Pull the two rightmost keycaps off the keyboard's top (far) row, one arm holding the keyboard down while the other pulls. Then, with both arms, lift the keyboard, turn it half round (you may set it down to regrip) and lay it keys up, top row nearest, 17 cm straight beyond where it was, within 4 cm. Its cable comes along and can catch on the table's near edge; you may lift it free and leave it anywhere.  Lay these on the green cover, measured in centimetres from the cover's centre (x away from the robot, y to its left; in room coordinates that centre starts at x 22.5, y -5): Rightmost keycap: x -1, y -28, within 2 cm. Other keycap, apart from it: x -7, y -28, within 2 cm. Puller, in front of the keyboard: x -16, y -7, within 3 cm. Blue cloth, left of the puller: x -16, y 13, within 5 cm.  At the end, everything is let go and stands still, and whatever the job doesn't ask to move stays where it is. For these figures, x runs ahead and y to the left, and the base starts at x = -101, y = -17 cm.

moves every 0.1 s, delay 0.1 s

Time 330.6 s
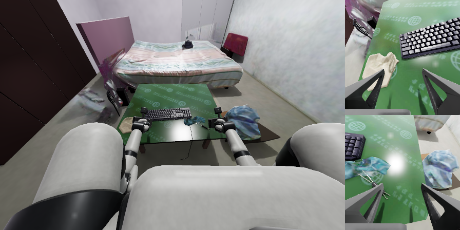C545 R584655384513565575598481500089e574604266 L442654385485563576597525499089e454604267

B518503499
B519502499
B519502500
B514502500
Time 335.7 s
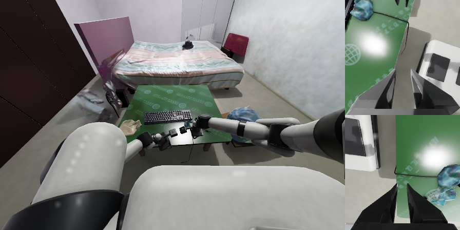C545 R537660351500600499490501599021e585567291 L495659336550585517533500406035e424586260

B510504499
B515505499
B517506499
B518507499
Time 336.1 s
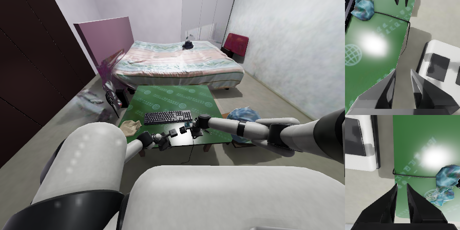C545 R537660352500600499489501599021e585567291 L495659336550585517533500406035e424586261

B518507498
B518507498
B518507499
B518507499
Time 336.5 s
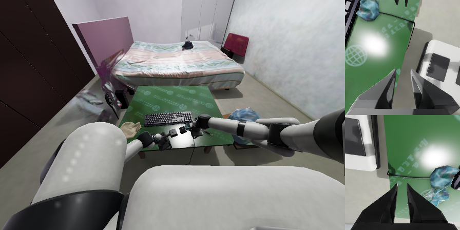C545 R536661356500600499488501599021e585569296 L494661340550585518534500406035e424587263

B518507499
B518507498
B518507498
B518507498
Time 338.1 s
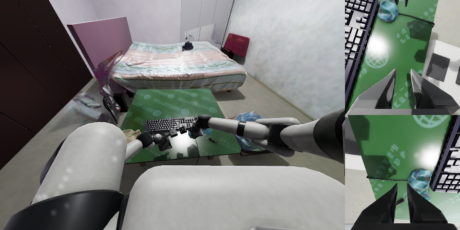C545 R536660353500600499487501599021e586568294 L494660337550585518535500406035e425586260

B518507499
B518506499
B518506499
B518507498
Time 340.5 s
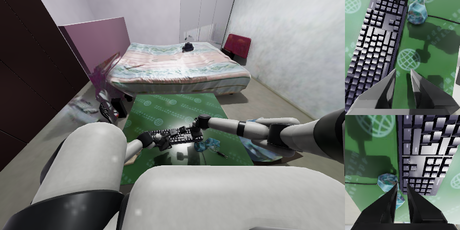C545 R538659351500600499488501599021e587566291 L496658335550585518534500406035e427585258

B518506499
B517506499
B517507498
B517507498
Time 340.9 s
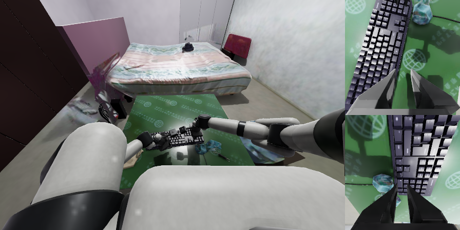C546 R540661352500600499488501599021e589568292 L498660336550585518534500406035e428586259

B518507499
B518507499
B518507499
B518507498
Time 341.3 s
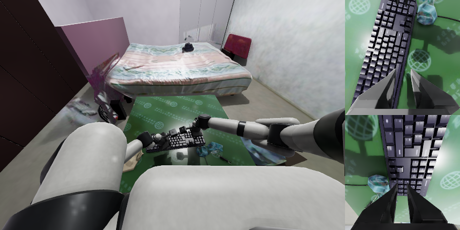C545 R536660352500600499489501599021e585567292 L494660337550585517533500406035e424586261

B518507498
B518507499
B518507499
B518507499
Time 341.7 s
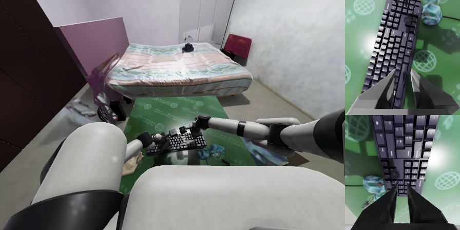C546 R537663350500600499487501599021e586570291 L495662334550585518535500406035e426589257

B518507499
B518507498
B518507498
B517507498
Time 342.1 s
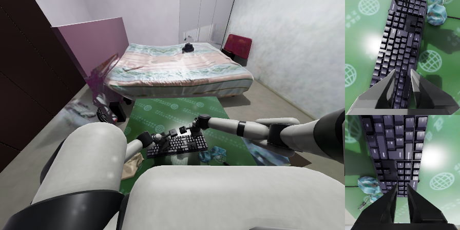C545 R539658355500600499486501599021e589565297 L497657339550585518535500406035e429584261

B517507499
B517507499
B518507499
B518507498
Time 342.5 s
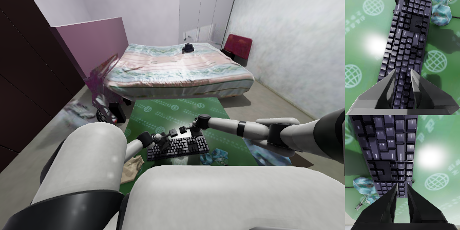C545 R538659355500600499488501599021e587566295 L496659339550585518534500406035e426585262

B513505499
B509503499
hold
hold
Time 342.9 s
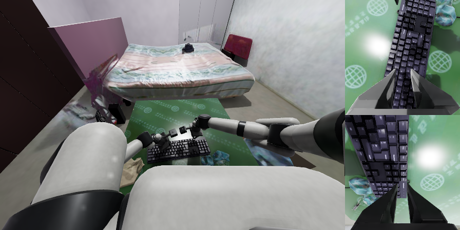C545 R539659352500600499488501599021e588566293 L497659336550585518534500406035e428585259

hold
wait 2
R501502502 L500504503
R501505503 L499509505
R501505504500499500500 L500509505500499500500
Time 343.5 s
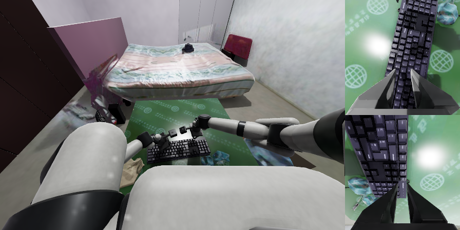C545 R539660352500600499487501599021e588567293 L496660337549585518534500406035e428585260

R499504503 L504505504
R499503504 L504504505
R499502504 L502505504
R499502504 L503505504
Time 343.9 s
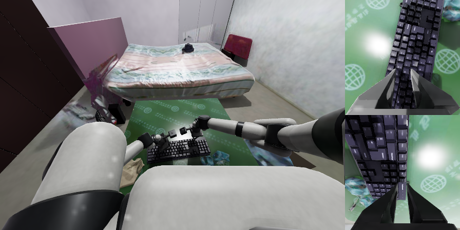C545 R540662353501600498486502599021e587567293 L496664338549585518535500406035e430587260

R499502504 L503504504
R499501504 L504502502
R499500503 L504499501
R499498503 L504498500
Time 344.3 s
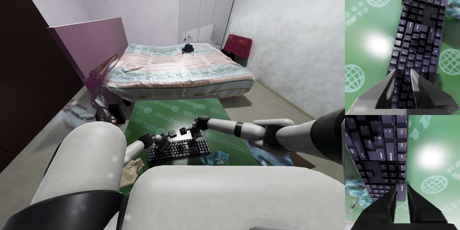C545 R540663353501600498486502599021e586568293 L496665339549585518535500406035e431588261

R499498503 L503499500
R499498503 L503499500
R499498502 L502499500
hold
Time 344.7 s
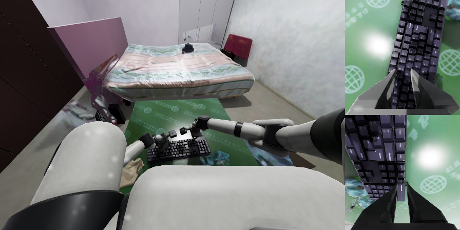C545 R540663354500600499486501599021e586568293 L496665339549585518535500406035e431588261

hold
hold
L500501500
hold
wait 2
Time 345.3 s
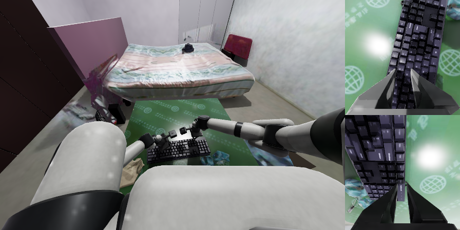C545 R539663354500600499486501599021e586568293 L496666339549585518535500406035e431588261

L500505498
L500507498
L499506498
L499504499
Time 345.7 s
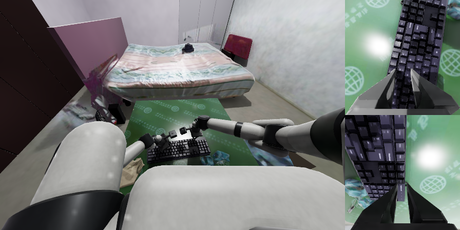C545 R539663354500600499486501599021e586568293 L496666340549585519534500406035e432588261

L498504498
L498504498
L498503498
L498502498
L498501498
L498500498
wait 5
L499500499
hold
hold
R501503500
R501506499
R501508498
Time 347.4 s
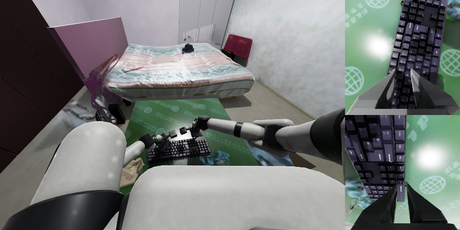C546 R536664352500600499487501599021e582569291 L493667338550585518533501406034e427589260

R501508498
R500505500
R500503500
R500502499
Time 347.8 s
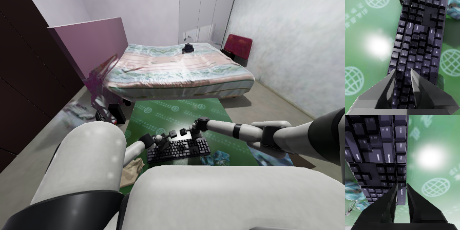C546 R536667351500600499487501599021e581571291 L493667338550585518533501406034e427589260

R500503499
R501503499
R501503499 L499501499
R501502499
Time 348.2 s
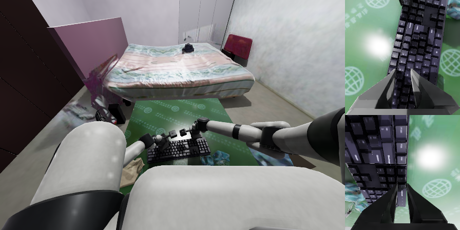C546 R536668351500600499487501599021e580571291 L493667338550585518533501406034e427589260

L500501499
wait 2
L500502498
L500502498
L500502498
L500503498
L499503498
R500500500500499500478 L499503498
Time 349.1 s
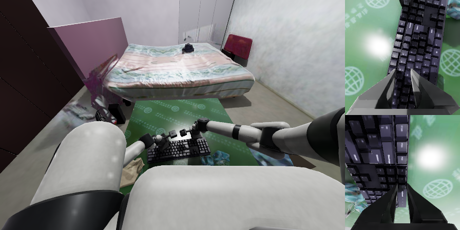C546 R536669351500600499487501599021e580571290 L493667338550585518533501406034e427589260

R499500500500499500478 L499503498
R500499501500500500486 L499503498
R500499501500500500486 L499503498
R500499500500500500486 L499502498
L499502498
L499501498
hold
L500500499
R500497501
R500495501 L501499499
R500492500
R501490499
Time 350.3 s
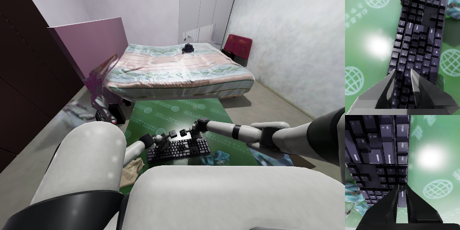C546 R536669351500600499487501599015e581571291 L493667338550585518533501406034e427589260

R499483500
R500478502
R502487499
R506498496
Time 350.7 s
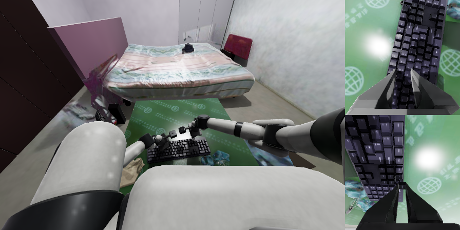C546 R534662353498600501485499599015e582569291 L493667338550585518533501406034e427589260

R505502494
R504502494 L500501499
R503502494
R504502494
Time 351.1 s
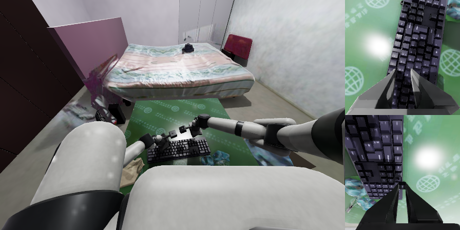C546 R535661353499600501486499599015e583568291 L493667338550585518534501406034e427589260

R503501497
R501500498 L500501499
hold
hold
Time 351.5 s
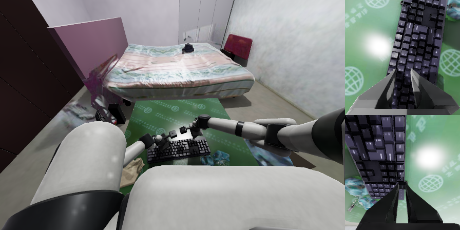C546 R536662352500600500486500599015e583568291 L493667338550585518534501406034e427589260

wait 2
R514495505500502500490
R528491509500503500490
R533490511501504499490
R533492516502507499490
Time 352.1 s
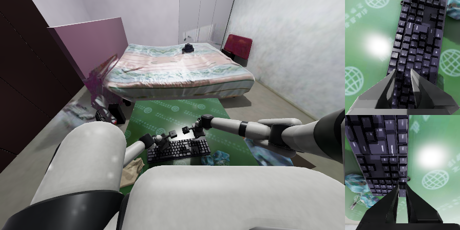C546 R542662352500600498489502599015e585567290 L493667338550585518534501406034e427589260

R531497515501510501490
R529500512501511501490
R534504510500511500490
R535505510500512500490
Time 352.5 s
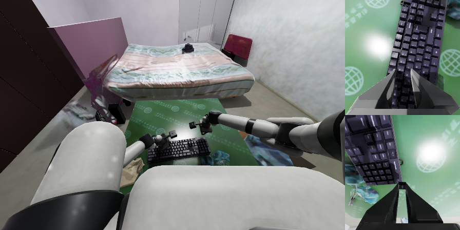C546 R554660357500600499502501600015e589565289 L493667338550585518534501406034e427589260

R533503511501511500490 L500500499
R532502512501511500490
R533503512500512500490
R531503511500511500490
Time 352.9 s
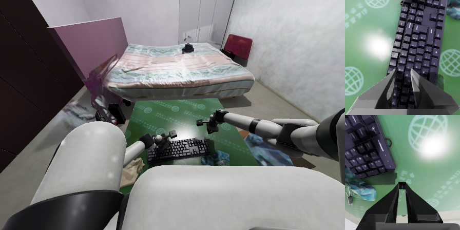C546 R566661360500600499517501599015e590566288 L493667338550585518534501406034e427589260

R528503511501510501490
R526504511501510501490
R525504510501510501490
R512502507501505501490
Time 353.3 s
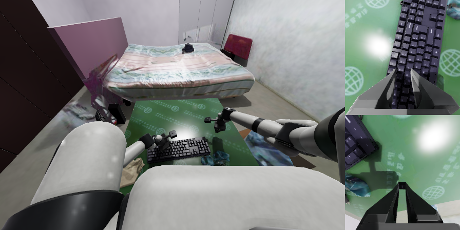C546 R582662364501600499535501594015e590566289 L493667338550585518534501406034e427589260

R502508505501502501490
R498514505
R500516504
R500513503501500500490
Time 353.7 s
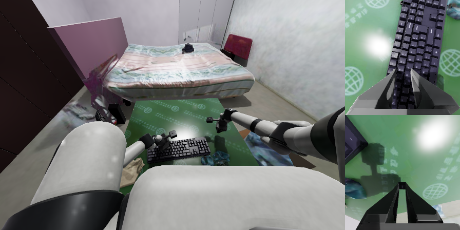C546 R585665365500600499540501592015e587568290 L493667338550585518534501406034e427589260

R499509504
R498507505
R499507504501500501490
R499506503
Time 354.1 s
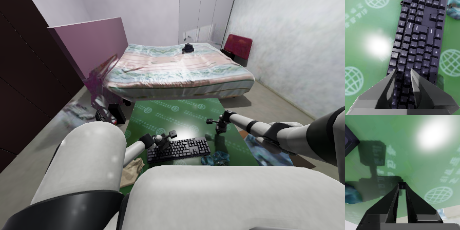C546 R586670365500600499540501591015e584570291 L493667338550585518534501406034e427589260

R499506502
R498507503
R497505502
R496502502
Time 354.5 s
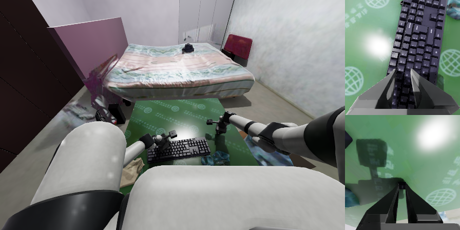C546 R587672365500600499541501591015e582571292 L493667338550585518534501406034e427589260

R497500502 L500499500
R497500503
R498500502
R497500503
R499500502
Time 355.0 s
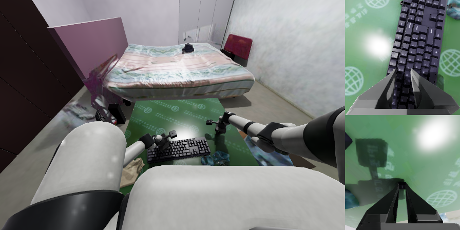C546 R586673365500600499541501591015e581572292 L493667338550585518534501406034e427589260

hold
hold
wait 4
R500500500500500500514
R500499500500500500510
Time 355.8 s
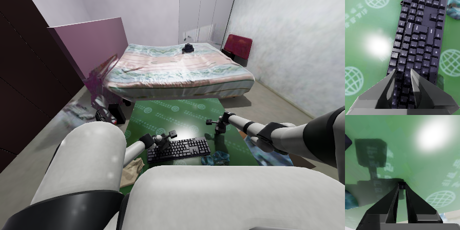C546 R586673366500600499540501592014e581572292 L493667338550585518534501406034e427589260

R500500499500500500508
hold
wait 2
R500491500
R500484500
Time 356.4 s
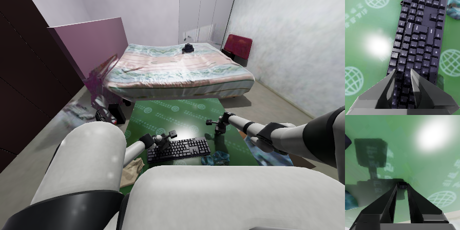C546 R585673366499600500540501592023e581571292 L493667338550585518534501406034e427589260

R493472498499498499500
R489462496499496499500
R477472497501492500500
R473487494501491499500
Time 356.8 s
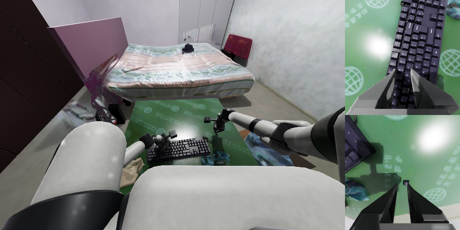C546 R580665365499600499536501593023e587568290 L493667338550585518534501406034e427589260

R468499489499491499500
R466501488499491500500
R466497492500491500500
R465496493500490500500
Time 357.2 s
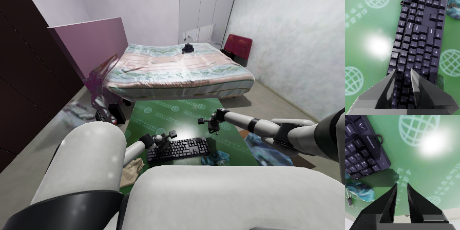C546 R567662362500600499523501597023e589566289 L493667338550585518534501406034e427589260

R464496493500489500500
R462495494500489500500
R463495494500490500500
R463496493500490499500
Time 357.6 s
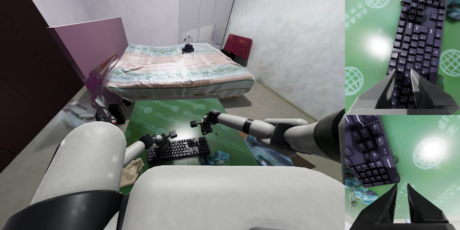C546 R553661359500600499508501600023e586567290 L493667338550585518534501406034e427589260

R465496494500490499500
R468496494500491500500
R475495496500493500500
R482499495500495500500
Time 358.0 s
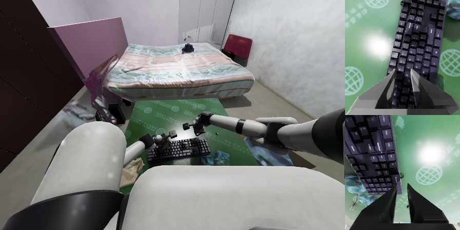C546 R540661356500600499496501600023e582568292 L493667338550585518534501406034e427589260

R487503494500496500500
R489505493500497500500
R490504494500497500500
R491504494
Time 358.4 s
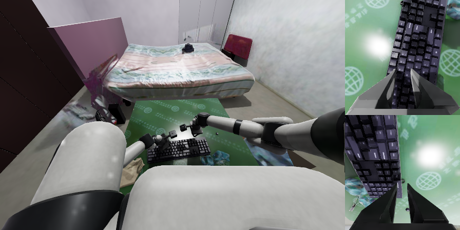C546 R536662355500600499491501600023e581568292 L493667338550585518534501406034e427589260

R493504495500498500500
R493503495500498500500
R493503494500497500500
R494503495
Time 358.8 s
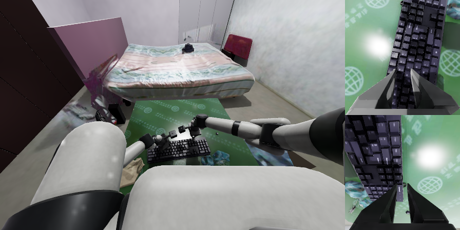C546 R534663353500600499489501599023e580569292 L493667338550585518534501406034e427589260

R495502497
R495500499
R497499499 L500500500
R498500499
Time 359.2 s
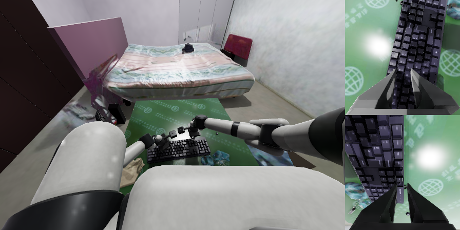C546 R533664353500600499488501599023e579570292 L493667338550585518534501406034e427589260

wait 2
R498503496
R498506495501499499500
R498506495
R498506497
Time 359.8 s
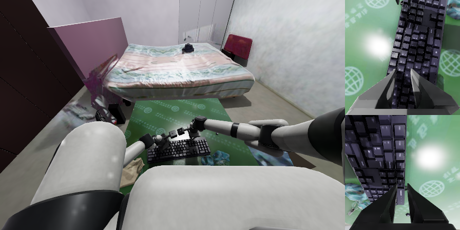C546 R532665351501600500486501599023e579570292 L493667338550585518534501406034e427589260

R500506501
R501505501
R502503499500500500494
R501502499500500500494
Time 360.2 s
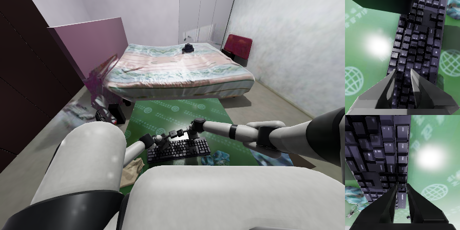C546 R531668350501600500486501599022e578572291 L493667338550585518534501406034e427589260

R501502499
R501502499
R501502500
R501502501
